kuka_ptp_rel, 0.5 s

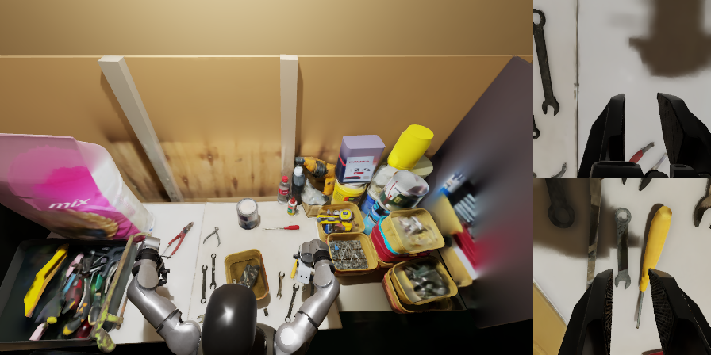R joints -91 -58 104 42 -28 -65 32, 294 -226 73, -1 1 -100, 20 98 1, 23. L joints -115 73 -133 38 85 -83 35, 206 336 132, -18 -4 -98, -18 98 -1, 21. Camera -50 -61 1051, 66 0 -75, 3 -100 2

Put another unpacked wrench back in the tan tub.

R: PTP_REL {A1 -0.01, A2 -0.07, A3 0.13, A4 -0.41, A5 0.31, A6 0.32, A7 0.27}
R: GRIP(24.4)
L: GRIP(20.7)
